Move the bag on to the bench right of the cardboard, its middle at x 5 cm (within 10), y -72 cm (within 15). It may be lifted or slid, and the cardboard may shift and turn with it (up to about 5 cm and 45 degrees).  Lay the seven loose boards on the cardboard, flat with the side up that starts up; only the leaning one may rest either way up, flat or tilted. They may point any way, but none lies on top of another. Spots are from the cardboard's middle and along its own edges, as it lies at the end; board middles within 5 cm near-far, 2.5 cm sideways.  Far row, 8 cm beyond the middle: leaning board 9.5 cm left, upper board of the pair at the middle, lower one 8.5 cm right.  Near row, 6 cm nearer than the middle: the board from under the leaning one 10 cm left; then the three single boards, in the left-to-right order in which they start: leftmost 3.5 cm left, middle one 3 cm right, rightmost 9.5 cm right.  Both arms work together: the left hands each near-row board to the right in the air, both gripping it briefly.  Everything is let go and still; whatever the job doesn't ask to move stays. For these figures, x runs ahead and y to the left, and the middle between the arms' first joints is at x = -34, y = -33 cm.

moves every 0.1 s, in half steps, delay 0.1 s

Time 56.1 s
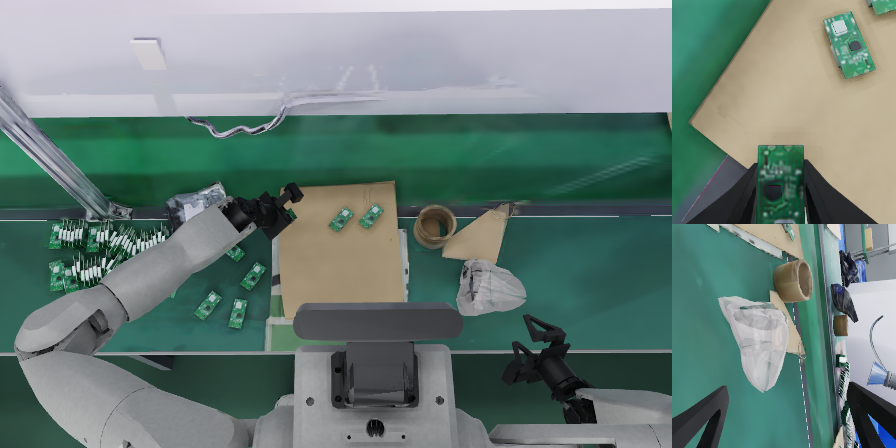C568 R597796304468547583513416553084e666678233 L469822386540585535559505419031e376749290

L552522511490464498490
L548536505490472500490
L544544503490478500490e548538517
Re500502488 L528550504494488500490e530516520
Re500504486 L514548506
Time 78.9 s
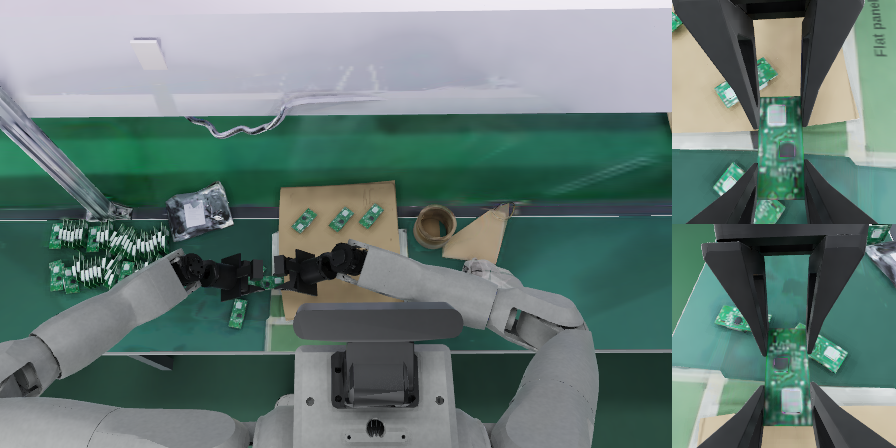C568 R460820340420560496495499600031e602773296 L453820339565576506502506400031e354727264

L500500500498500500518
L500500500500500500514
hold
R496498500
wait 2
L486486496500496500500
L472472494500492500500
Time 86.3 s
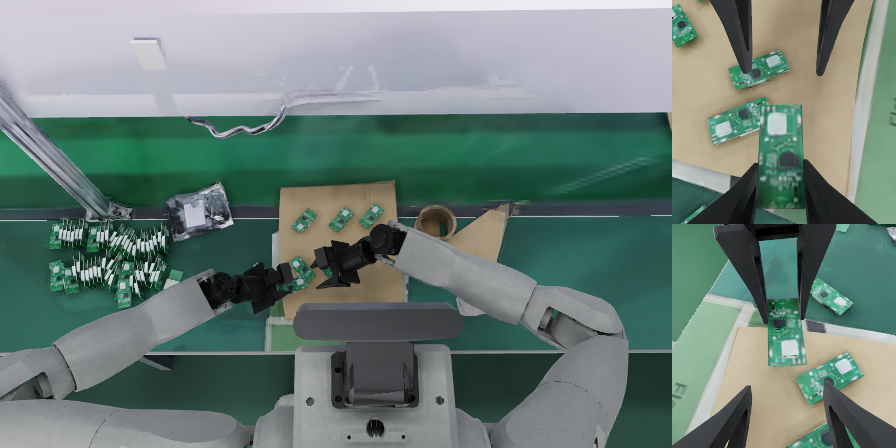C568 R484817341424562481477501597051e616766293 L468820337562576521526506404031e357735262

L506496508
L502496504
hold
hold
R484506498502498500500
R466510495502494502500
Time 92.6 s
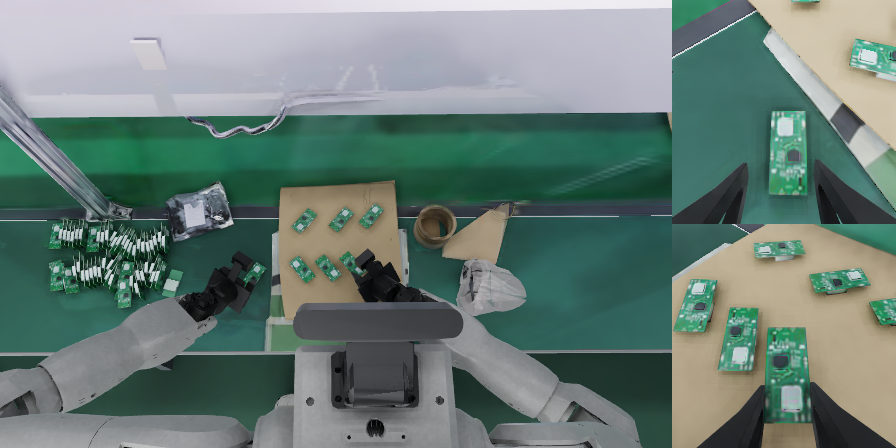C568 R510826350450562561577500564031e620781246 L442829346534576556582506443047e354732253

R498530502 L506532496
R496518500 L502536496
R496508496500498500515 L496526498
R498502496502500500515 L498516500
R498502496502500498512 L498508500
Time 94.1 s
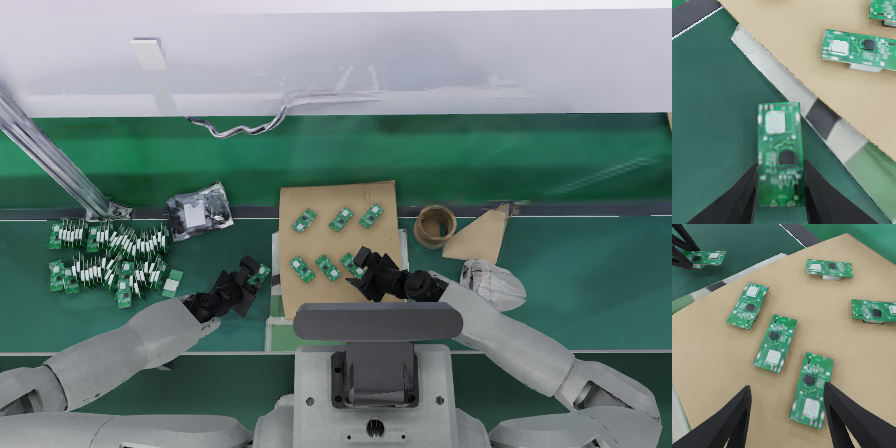C568 R506820346431562537549503587051e628773258 L448828344541576549572505431032e355734255

R498480524504468498500e505480550 L556470517502536500490
R494486518504468498500 L560480517502536500490
R492484518504466498500 L564484515502538498490
R492482520504466500500 L560490515500538500490
R494482524504468500500 L560486519502536500490e527538536
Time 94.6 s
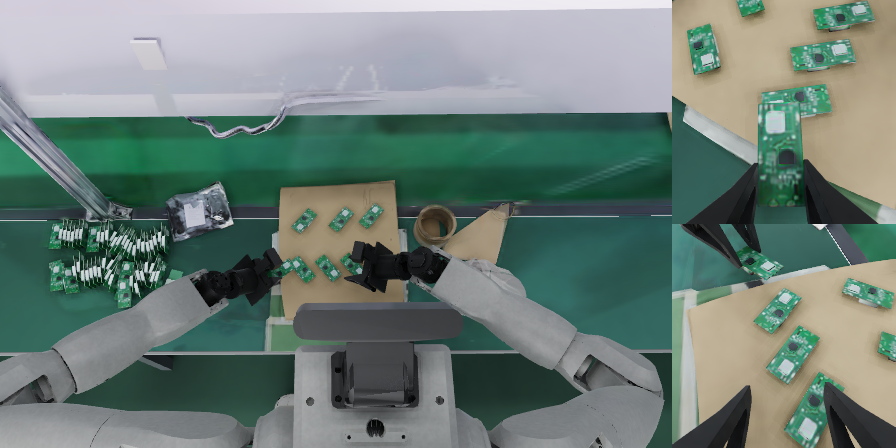C568 R504817347423562514519502598051e629768270 L463823346557576533545505411032e358738262

R488484524504468498500 L562484521502536500490e529538538
R480486516502470500500 L558488515502532500490
R482488516504482500500 L540494507500522500490
R482496514504492500500 L532490513502518500490
R482506506 L526492510500518500490
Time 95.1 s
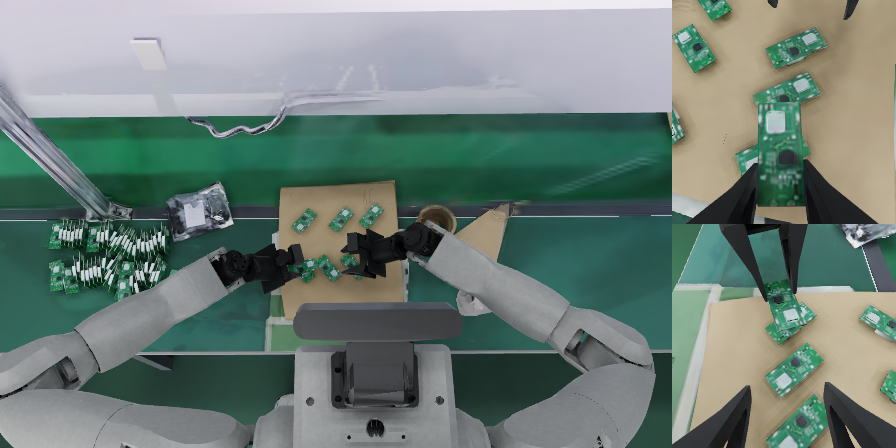C568 R501813351421562499500501600051e626766280 L475821348563576518521506402032e364744270

R484510502500496500500 L524494512500516500490
R484508500 L526490510502514498490
R486504500 L520492508502510498490
R494502504 L516494506500510500490
L514496504500510500490
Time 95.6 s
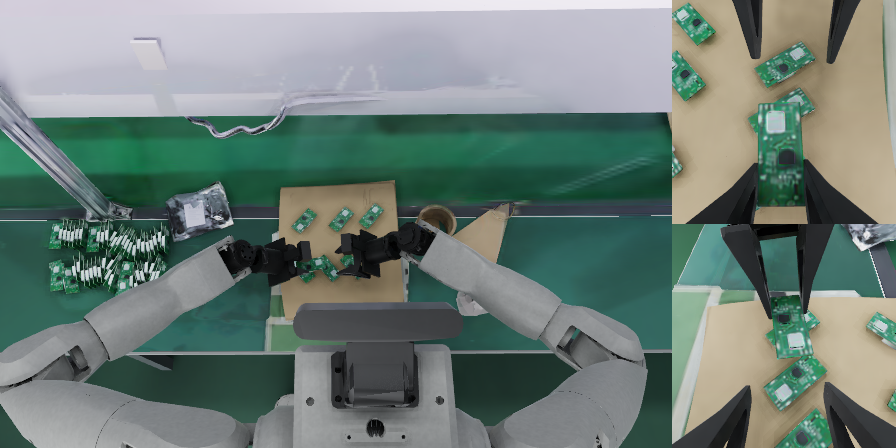C568 R498816350421561497498502600051e623767282 L479820349564576511510505401032e366746275

L516494506502510500490
L518494506502510500490
L510496504
L506496506
hold
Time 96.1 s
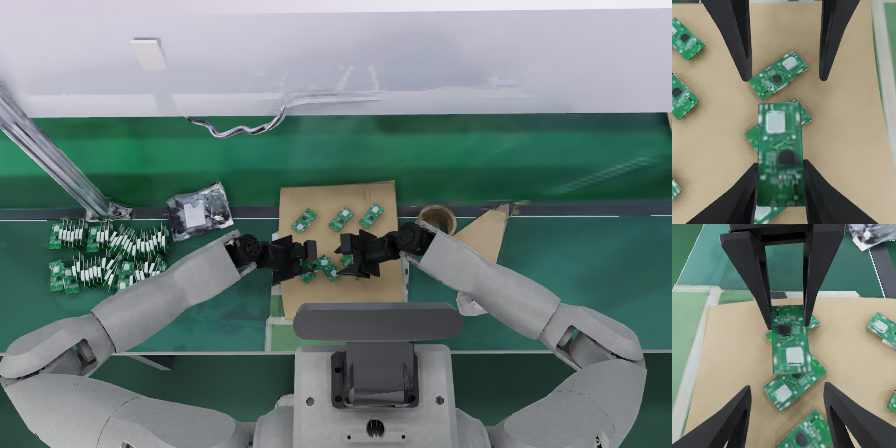C568 R498816350421562497498501600051e623767283 L482820350565576507504506400031e368747277

hold
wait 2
R490504502500496496500
R478508506500492494500
R468506505498492496500
R466502507498494498500
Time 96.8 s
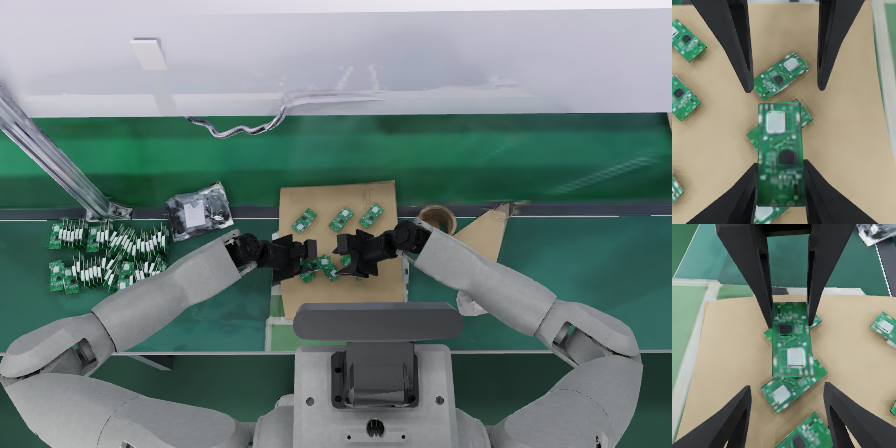C568 R495817351423564495494501600051e621768285 L482819350565576507504506400031e368747278

R472508502
R476512498
R484508496
R492504496
R498504498500500500466
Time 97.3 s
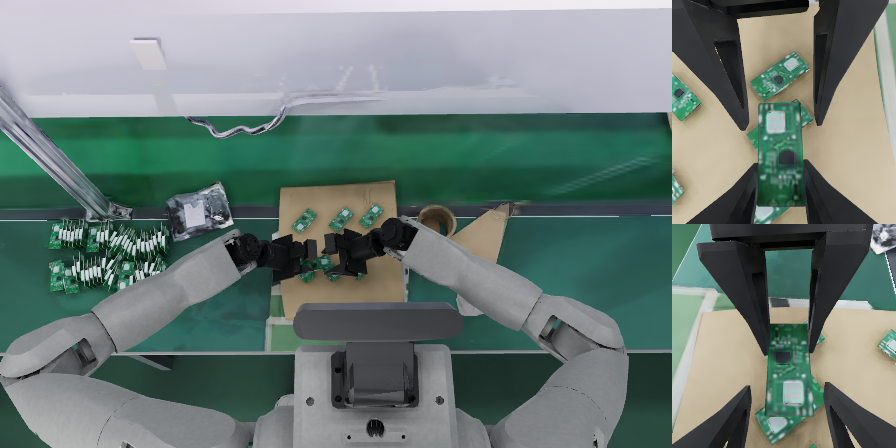C568 R490819351423564492492502600051e616769288 L482819350565576507504506400031e368747278

R500504500500500500466
R500504498500502500479
R500502500500502500487
R500500500500500500487
R500500500500500500487
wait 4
L500500498500500500518
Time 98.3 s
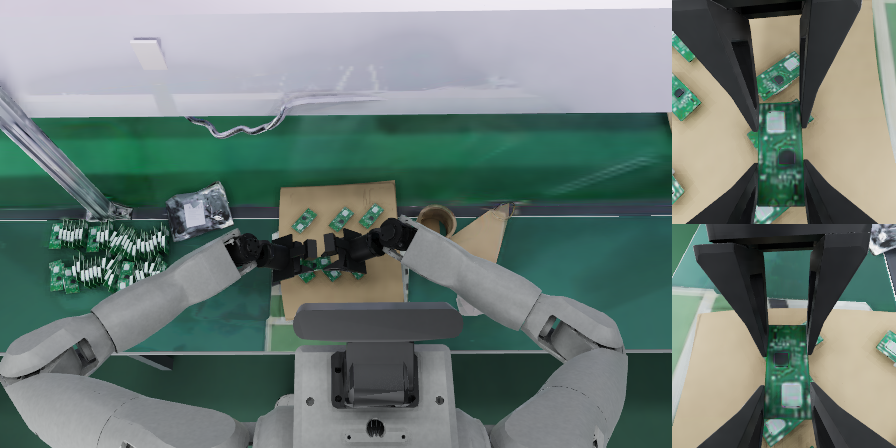C568 R490819351423564493492501600031e616769288 L482819350565576507503506400031e368747278

L500500498500500500518
L500500498500500500514
hold
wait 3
L484484500500498500500
L468468497498496502500
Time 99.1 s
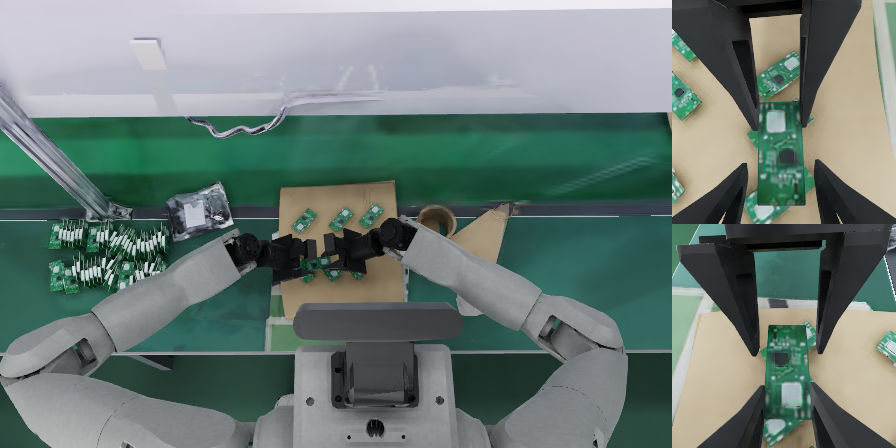C568 R490819351423564493492501600031e617770287 L481819350565576507504506400048e367745276

R510500500500508500490 L442474495498486508540
R522502498500518500490 L428484499500476512540
R538506493500528500490 L422496497500468516529
R550508487498534500490 L422508487498468518509
R554510485498536502490 L426510483496468518500
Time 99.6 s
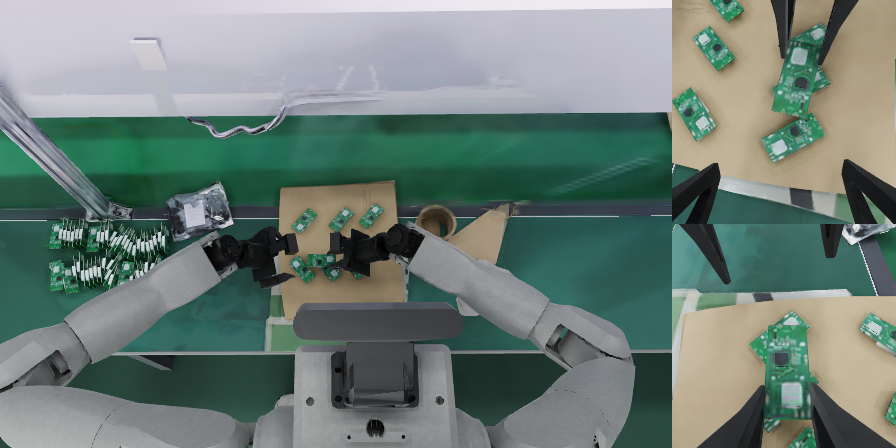C568 R496819353424564508511500599031e621770280 L465815351554582520524508403089e360737270

R552512483498536502490 L426508485496468518500
R552512483498538502490 L426504491498468516500
R550510481496538502490e521514416 L424504493500466516500
R550510481496536502490e515514416 L424508487498466518500
R550512481498538502490 L426510483496468518500
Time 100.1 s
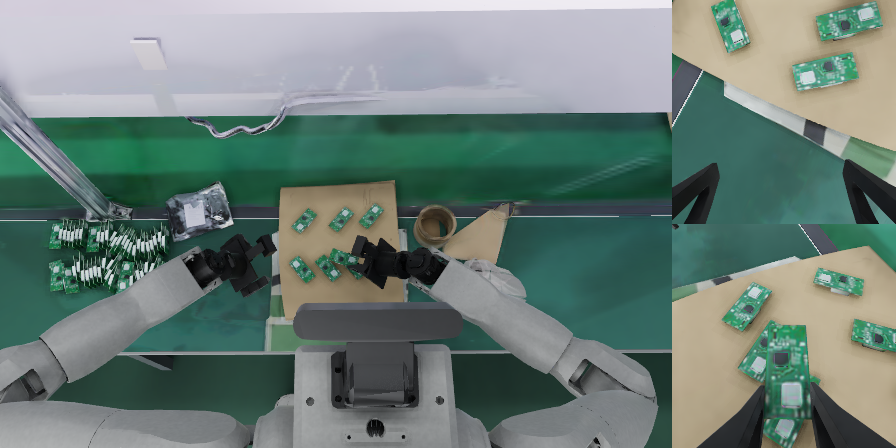C568 R509820353430563534543499590031e627772262 L447816349533589532550512414089e355730262

R548514479498538502490 L428508485496468518500
R548516477496536502490 L426506489498468518500
R550520483498536502490 L426506489498468516500
R550522485498536502490 L426508487498468516500
R540528483498528502490 L426508487496468518500
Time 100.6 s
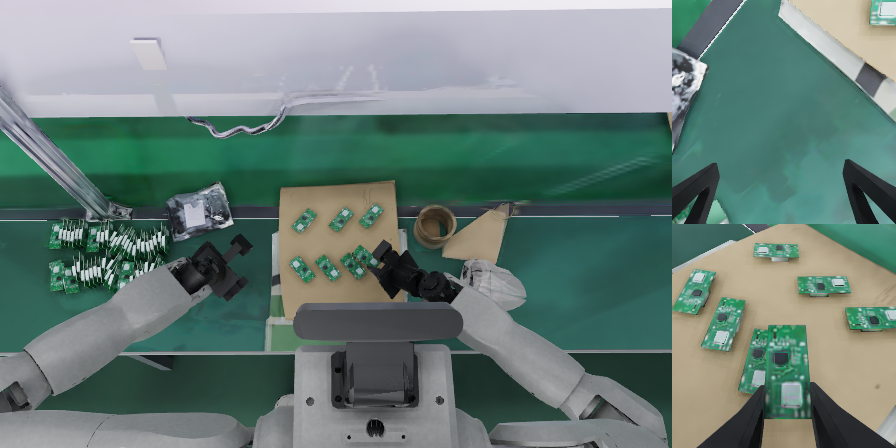C568 R523823352446563556571499570031e629774246 L428817348509592538571520432089e352725257

R530528482498520504490 L428508487496468518500
R514516490500510504490 L430506489498468516500
R506504498 L428508489498468516500
L426508487498468516500
R498494504 L428506489498468516500
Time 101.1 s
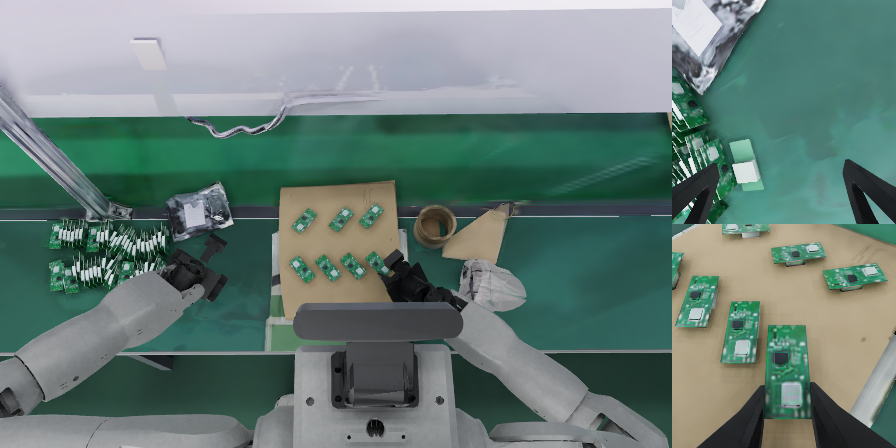C568 R527827349450563560577500564031e629775239 L411817345486592536584531454089e351723254

R498494504 L426506491498466518500
R498496504 L430506493498468516500
R498496502 L458506497498480508500
R500498502 L466508497500484506500
L466510497500484508500
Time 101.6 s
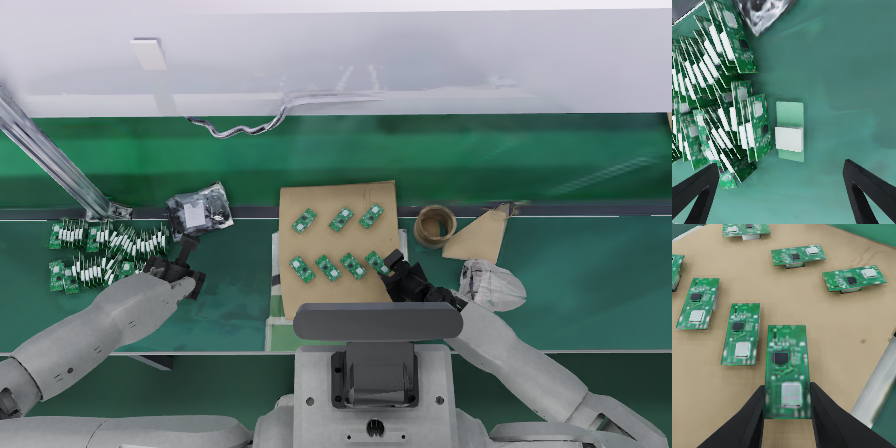C568 R527827349450562560577500564031e629775239 L396818344467590529588540473089e351723253

L466512497500484508500
L476510498500488506500
L490514500500494502500
L498518500e502502512
L500520498500498500500e502502514
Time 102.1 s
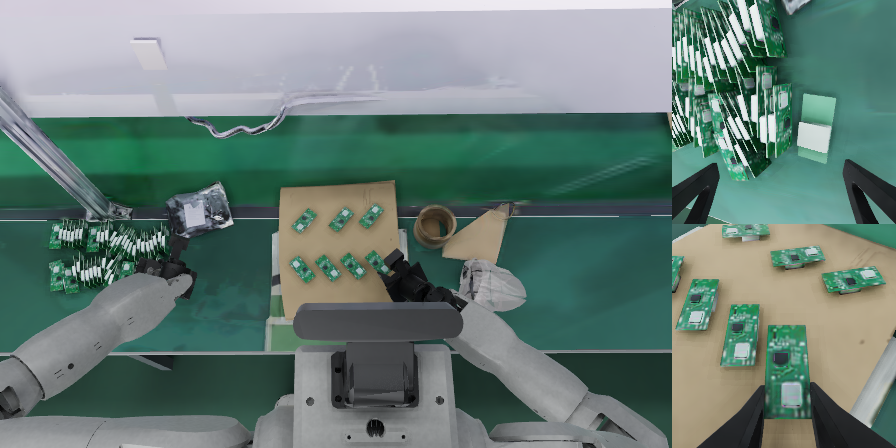C568 R527827349450562560577500564031e629775239 L390821343461588526587545481089e351724254

L500514504
L498504516
L498508514502498500500
L502514504
L504508502
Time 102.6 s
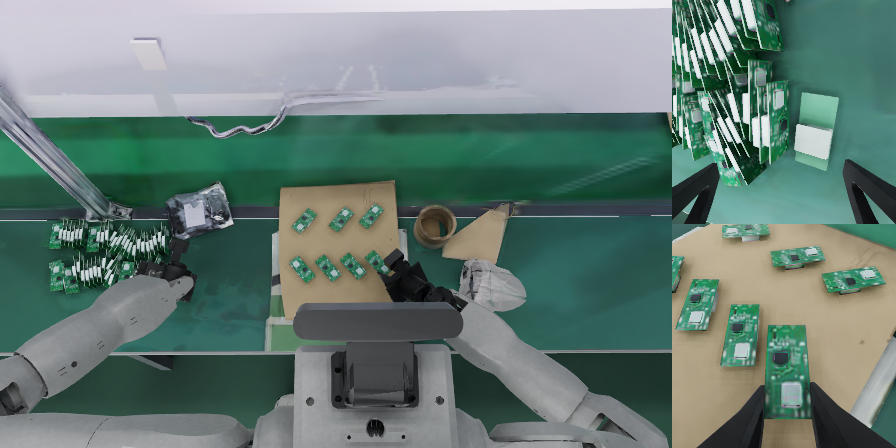C568 R527827349450562560577500564031e629775239 L390825343460588525588545482089e352725255

L502502502
hold
hold
R498514502
R498530502500502498490
R498530502
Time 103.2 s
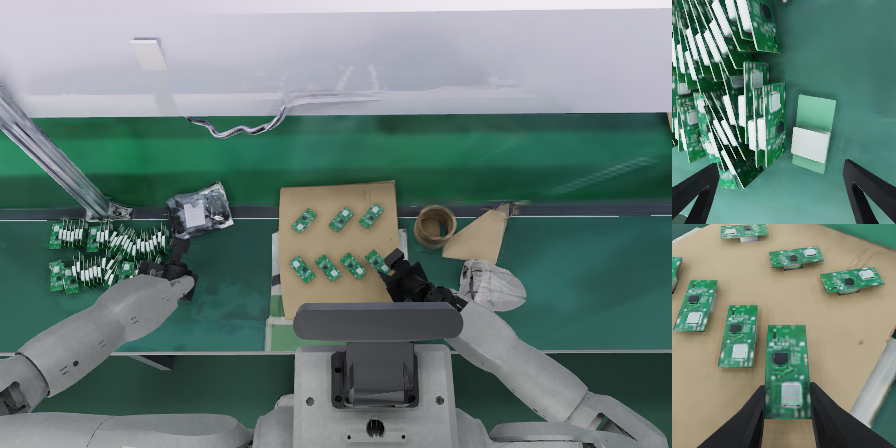C568 R528828350451562561578499563031e629775239 L390825343460589525588544482089e352726255

R494520496
R496508496500500500515
R498504498502500500515
R498504498500500500513
R498504496
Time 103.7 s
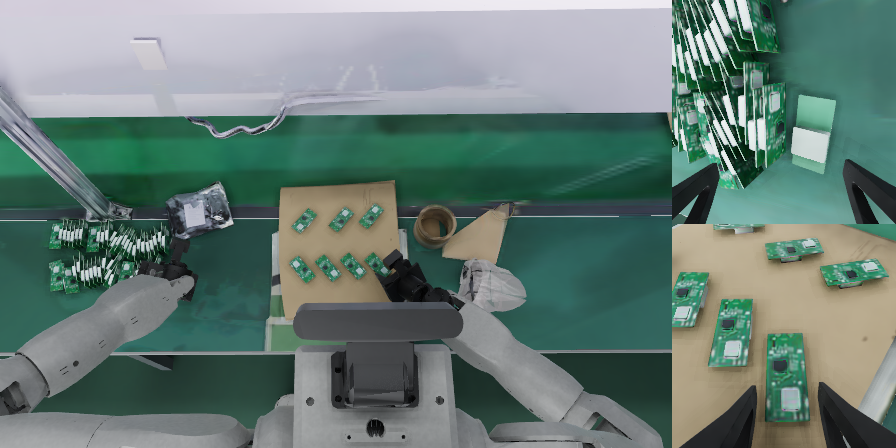C568 R527830350451561562578499563045e627776239 L390825343461589525588544482089e352726255

R498504494
R500504494
R500504496
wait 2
R504484492
R508464488
R514436476
R526420472
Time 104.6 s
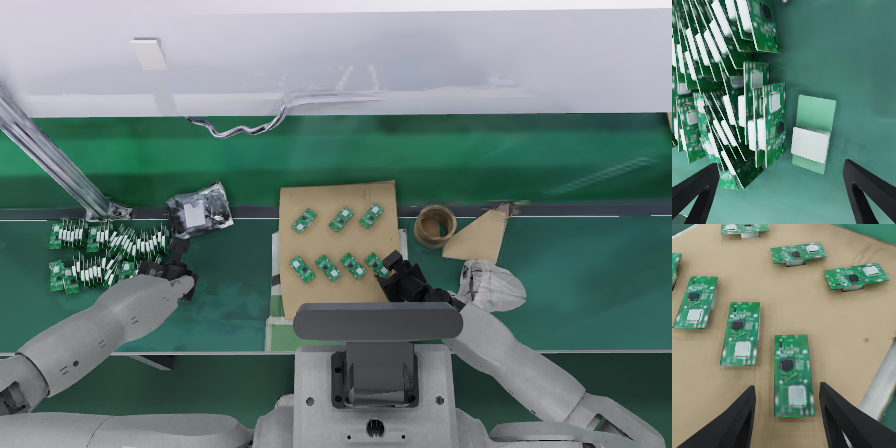C568 R527825348451562561578500563045e630773238 L390825343461589525588544482089e352726255

R531416464
R529420456
R525440460
R519458468e524472474
R510482484e508488482
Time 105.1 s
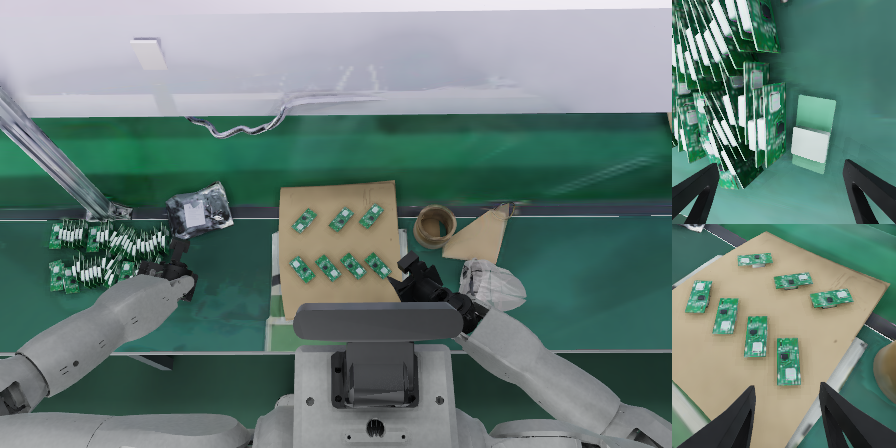C568 R534806341451561562578499563045e639765233 L390825343461589525588544482089e352726255

R502496492
R498502494
hold
hold
hold
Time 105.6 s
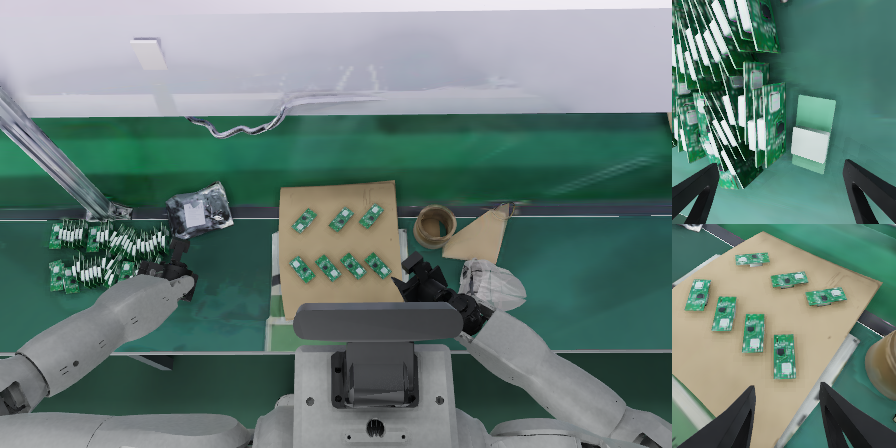C568 R534806341452562562578499562045e640764232 L390825343461589525588544482089e352726255

hold
L500506502498498502500
L498510504496496502500
L498510506494498502500
L498510506494498502500
L494510508494496502500
